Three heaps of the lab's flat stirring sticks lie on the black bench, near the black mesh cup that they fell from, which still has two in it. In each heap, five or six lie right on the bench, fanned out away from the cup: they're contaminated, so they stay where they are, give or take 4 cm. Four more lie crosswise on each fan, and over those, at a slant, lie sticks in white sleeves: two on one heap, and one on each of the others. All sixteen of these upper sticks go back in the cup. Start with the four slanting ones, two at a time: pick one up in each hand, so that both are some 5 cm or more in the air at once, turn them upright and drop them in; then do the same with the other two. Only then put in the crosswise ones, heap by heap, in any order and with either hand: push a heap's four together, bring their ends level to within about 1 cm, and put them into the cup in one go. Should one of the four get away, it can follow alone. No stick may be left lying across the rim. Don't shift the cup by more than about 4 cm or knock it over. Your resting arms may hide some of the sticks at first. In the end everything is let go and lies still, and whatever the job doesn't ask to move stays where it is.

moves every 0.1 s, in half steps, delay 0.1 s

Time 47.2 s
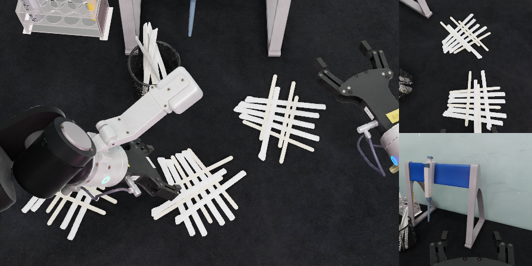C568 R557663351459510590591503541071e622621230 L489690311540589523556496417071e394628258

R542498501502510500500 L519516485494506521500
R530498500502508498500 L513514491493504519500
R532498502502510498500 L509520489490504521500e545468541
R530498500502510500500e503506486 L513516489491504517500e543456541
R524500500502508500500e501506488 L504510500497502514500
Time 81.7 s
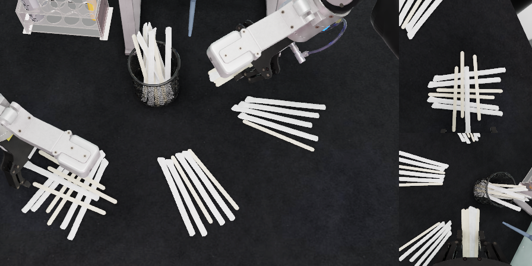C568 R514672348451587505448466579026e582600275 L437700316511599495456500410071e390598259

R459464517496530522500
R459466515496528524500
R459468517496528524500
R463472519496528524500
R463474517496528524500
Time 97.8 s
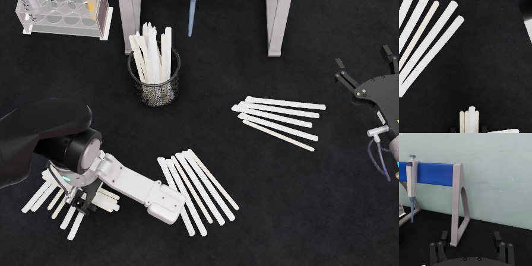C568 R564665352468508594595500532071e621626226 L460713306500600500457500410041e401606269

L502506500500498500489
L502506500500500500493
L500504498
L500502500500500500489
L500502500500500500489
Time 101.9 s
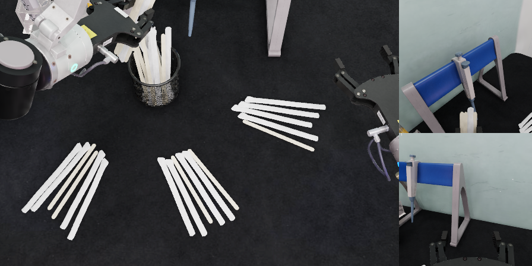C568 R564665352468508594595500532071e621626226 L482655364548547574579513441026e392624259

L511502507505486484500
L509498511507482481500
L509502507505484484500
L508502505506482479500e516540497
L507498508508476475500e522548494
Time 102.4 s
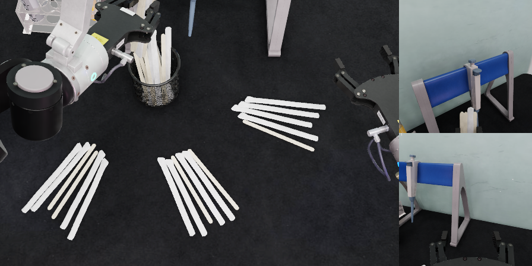C568 R564665352468508594595500532071e621626226 L483655367541536584589503455026e395631259

L510504501506480477500
L510502499507484481500
L504500500503492492500
L506500498
L502494500
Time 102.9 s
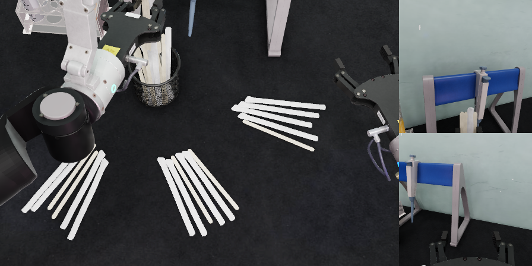C568 R564665352468508594595500532071e621626226 L483656368533526591594491468026e399638258

L502494500
L502494500
L502496502
hold
hold
hold
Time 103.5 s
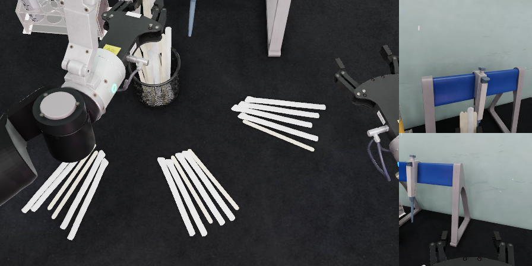C568 R564665352468508594595500532071e621626226 L484655368533526591594491468026e399638258

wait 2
L500512496
L499524492
L501546486
L499558484
L499558484
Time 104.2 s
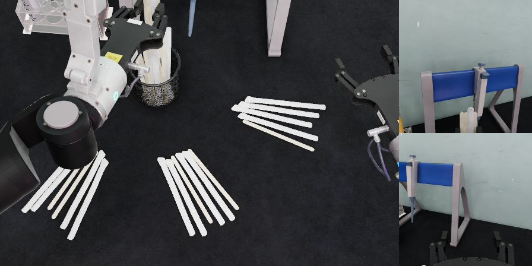C568 R564665352468508594595500532071e621626226 L484659367533525591594491468026e399640257

L499552484
L499532490
L499530490
L501528492
L501530492
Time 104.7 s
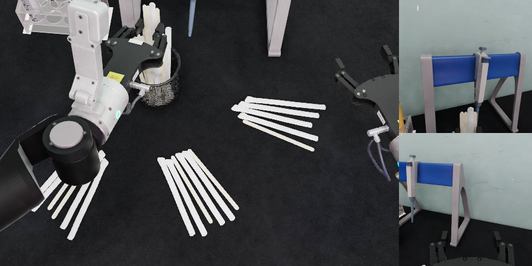C568 R564665352468508594595500532071e621626226 L484668364533525591594492468026e399643255

L501524492
L499520492
L499522492
L500516496
L500516496
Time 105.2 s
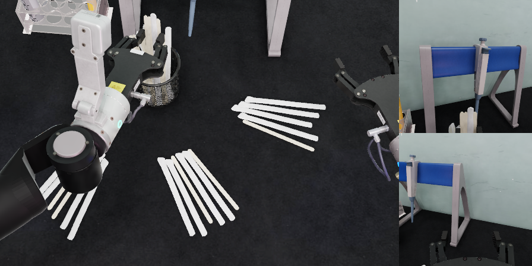C568 R564665352468508594595500532071e621626226 L484672363533525591594492468026e399644254

L502516494
L502518494498500498519
L502514494498500498519
L500508496500500500513
L500506498
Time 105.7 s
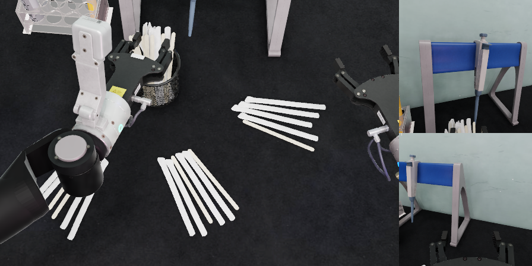C568 R564665352468508594595500532071e621626226 L484675363533525591594491468043e400645254

L500506498
L500506498
L502506496
L500504498
hold
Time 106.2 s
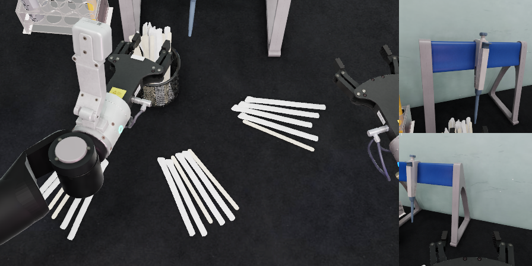C568 R564665352468508594595500532071e621626226 L484675362533525591594491468044e399645253

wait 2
L493486483
L485474467504498500500
L464458451508498501500
L447450440510498503500
L434458453510498503500
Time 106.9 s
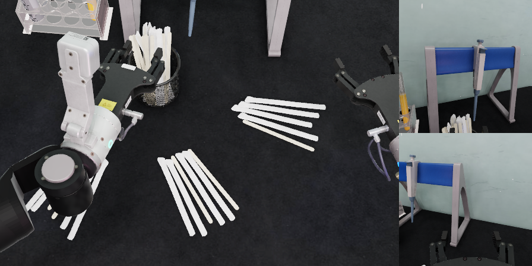C568 R564665352468508594595500532071e621626226 L481670356533523592594492468044e395643250

L435472467508498501500
L442482478
L439490487506500502528
L429496495508498501528
L438502499506496504517
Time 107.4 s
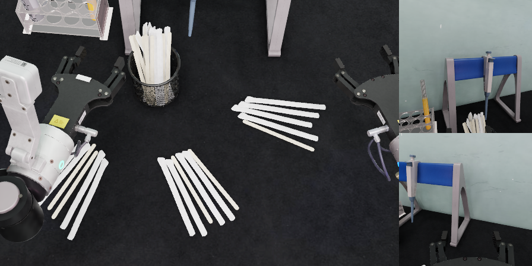C568 R564665352468508594595500532071e621626226 L464663348532515593595496468061e382634238

L450504504506498504500
L454506508
L454510508504498502500
L464506507
L478506504
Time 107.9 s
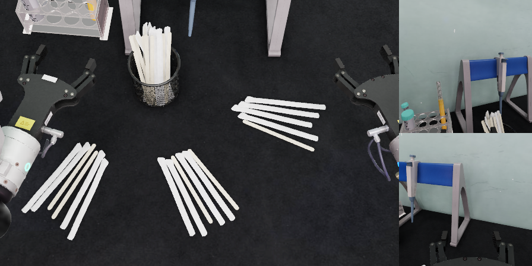C568 R564665352468508594595500532071e621626226 L453664349531511594595498469071e378630233

L482504503502498502500
L482504505
L480506506
L480504504
L480504504502498500500
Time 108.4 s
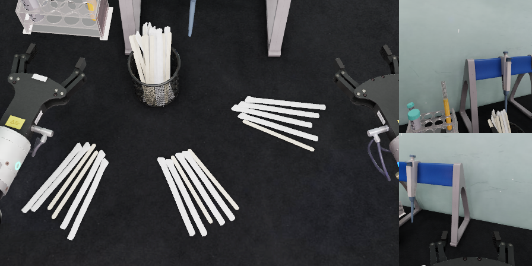C568 R564665352468508594595500532071e621626226 L449665350531510595595499469071e378630232

L480504506
L486504503
L490502501
L494502500
L496502500
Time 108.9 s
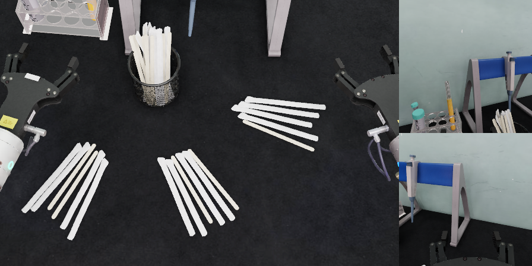C568 R564665352468508594595500532071e621626226 L447665350530509595595500470071e377629232

hold
hold
hold
hold
hold
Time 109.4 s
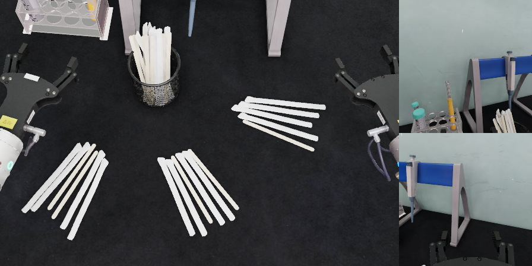C568 R564665352468508594595500532071e621626226 L447665350530509595595500470071e377629232

hold
hold
hold
hold
hold
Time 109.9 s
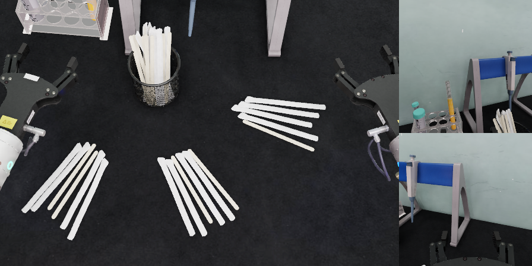C568 R564665352468508594595500532071e621626226 L446665350530509595595500470071e377629232

done
